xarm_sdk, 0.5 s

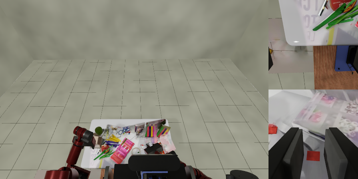R 466 -76 19, 70 32 -64, 42 -91 0, 19. L 367 437 234, 1 -1 -100, -3 -100 1, 78. Camera -88 56 1360, 70 0 -71, -1 -100 -1
right.set_servo_cartesian([466.2, -76.3, 19.1, 179.8, -50.1, 25.2])
right.set_gripper_position(205)
left.set_servo_cartesian([366.9, 437.2, 233.8, 179.3, -0.4, -2.0])
left.set_gripper_position(846)

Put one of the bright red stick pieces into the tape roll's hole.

right.set_servo_cartesian([466.5, -76.7, 19.9, 180.1, -50.0, 24.8])
right.set_gripper_position(203)
